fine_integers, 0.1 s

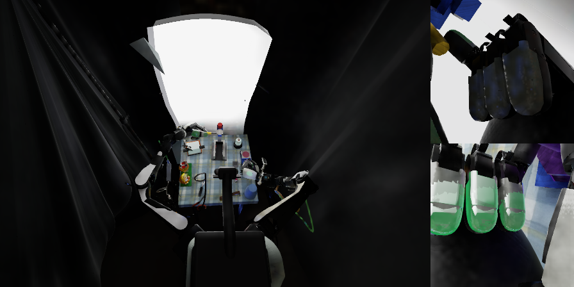R 463 -190 52, 70 4 -72, 0 -100 -5, 18, tips 50 99 67, 59 63 77, 27 85 -5, 45 78 -12, 57 80 -32. L 564 86 249, 8 -97 23, 87 -5 -49, 12, tips 38 -92 71, 40 -58 76, 18 -76 6, 34 -76 -8, 49 -75 -21. Camera -171 38 1256, 55 -1 -84, -1 -100 0
46296,-19017,5214,-28628,270,-11639,1767,4977,9892,6722,5858,6315,7714,2711,8492,-452,4499,7810,-1212,5653,8049,-3169,56446,8550,24891,7163,13840,-16674,1238,3758,-9239,7092,3968,-5756,7591,1841,-7604,551,3361,-7553,-788,4851,-7528,-2113

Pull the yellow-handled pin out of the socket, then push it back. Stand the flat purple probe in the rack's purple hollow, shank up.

46018,-18841,4790,-28574,282,-11580,0,4977,9905,6725,5859,6307,7717,2711,8492,-452,4499,7810,-1212,5653,8049,-3169,56446,8541,24900,7162,13836,-16677,0,3757,-9262,7098,3970,-5734,7600,1841,-7604,550,3359,-7553,-790,4849,-7527,-2115
